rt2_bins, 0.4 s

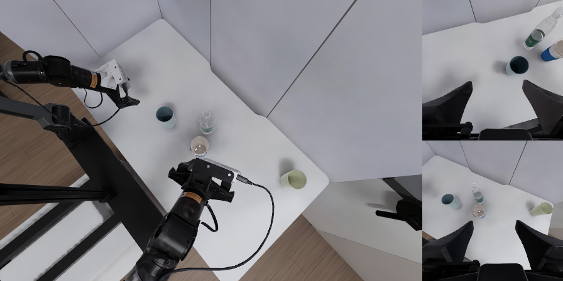R 273 -217 310, 59 27 -76, 44 -90 2, 86. L 262 203 207, 52 -15 -84, -25 -97 1, 100. Camera 232 -269 832, 19 20 -96, 74 -67 0

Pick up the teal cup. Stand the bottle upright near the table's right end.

0 156 153 116 125 138 145 55 138 100 105 133 138 115 0
